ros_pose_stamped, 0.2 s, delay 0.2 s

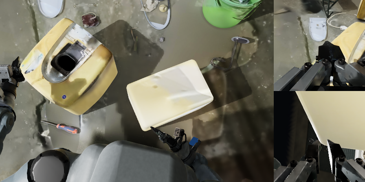R 199 -35 267, 35 85 39, 15 37 -92, 14. L 337 568 433, 88 24 -42, 26 -97 0, 0. Camera 104 17 1443, 20 5 -98, 23 -97 0
right_pose: {position: {x: 0.1985, y: -0.0348, z: 0.2669}, orientation: {x: -0.540, y: 0.107, z: -0.160, w: 0.820}}
right_gripper: {position: 0.0143}
left_pose: {position: {x: 0.3368, y: 0.5684, z: 0.4334}, orientation: {x: -0.834, y: -0.112, z: -0.535, w: 0.070}}
left_gripper: {position: 0.0000}

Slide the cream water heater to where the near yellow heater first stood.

right_pose: {position: {x: 0.2087, y: -0.0254, z: 0.2730}, orientation: {x: -0.535, y: 0.106, z: -0.166, w: 0.822}}
right_gripper: {position: 0.0156}
left_pose: {position: {x: 0.3367, y: 0.5682, z: 0.4334}, orientation: {x: -0.835, y: -0.112, z: -0.534, w: 0.070}}
